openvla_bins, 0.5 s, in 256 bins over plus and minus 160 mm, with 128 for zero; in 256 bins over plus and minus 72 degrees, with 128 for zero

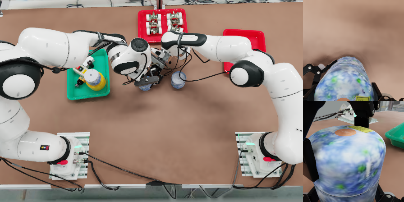R -40 -107 1117, -58 79 19, -76 -61 22, 86. L -39 -124 1056, 3 29 96, -97 25 -5, 88. Camera 1051, -3 -31 -95

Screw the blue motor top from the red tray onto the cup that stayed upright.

128 130 128 128 127 127 240 127 128 128 129 135 150 140
